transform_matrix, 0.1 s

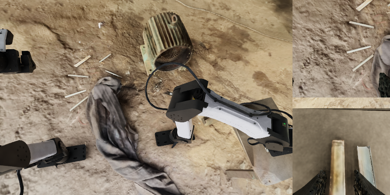R -98 -577 244, 6 -74 -67, -100 -8 0, 34. L 272 307 320, 46 0 -89, -1 -100 -1, 94. Camera -103 -22 778, 40 -16 -90, -18 -98 10
right matrix: 0.051 -0.997 0.062 -0.098 -0.670 -0.080 -0.738 -0.577 0.740 -0.004 -0.672 0.244; gripper: 0.034
left matrix: 0.887 -0.010 0.462 0.272 -0.014 -1.000 0.004 0.307 0.462 -0.010 -0.887 0.320; gripper: 0.094

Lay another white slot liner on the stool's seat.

right matrix: 0.056 -0.995 0.083 -0.093 -0.647 -0.099 -0.756 -0.577 0.761 -0.011 -0.649 0.245
left matrix: 0.887 -0.011 0.462 0.272 -0.014 -1.000 0.004 0.307 0.462 -0.010 -0.887 0.320
